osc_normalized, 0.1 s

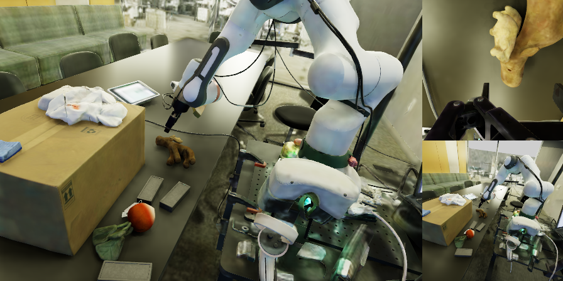R 567 -270 112, 34 3 -94, -9 100 0, 73. Camera 190 656 678, 16 -84 -52, -95 -27 15

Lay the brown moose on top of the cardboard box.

[0.013, -0.001, -0.012, 0.000, 0.000, 0.000, -0.61]
